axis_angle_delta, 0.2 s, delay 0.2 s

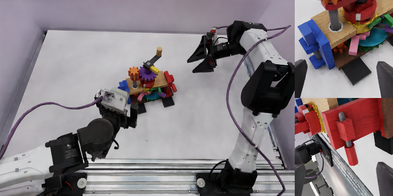R 444 -208 149, 11 84 -53, -5 -52 -85, 70. L 239 58 207, 93 -32 -17, -33 -94 0, 70. Camera -2 3 704, 46 -3 -89, 0 -100 3

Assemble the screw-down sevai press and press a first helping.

right position: 0.0 0.0 -0.2; rotation: 0.11 0.99 0.00 0.3; gripper: 7.0
left gripper: 7.0
